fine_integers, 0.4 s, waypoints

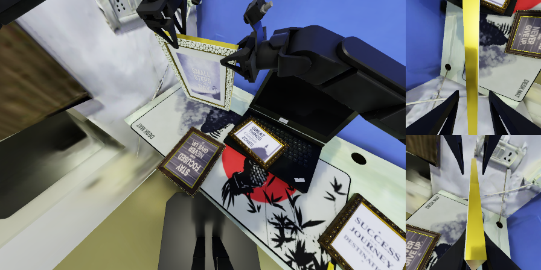R 566 -38 311, 50 80 -34, 86 -40 32, 15. L 611 90 346, 22 -27 -94, -85 42 -32, 44. Base. Camera 219 25 494, 50 1 -86, 0 -100 -1
56633,-3776,31058,-17962,-14426,-15298,1484,61138,9030,34620,-15732,25999,-5387,4414,0,0,0

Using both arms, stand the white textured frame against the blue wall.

56718,-3797,31387,-17939,-14395,-15363,0,60383,11060,39503,-15704,25862,-5397,4494,0,0,0
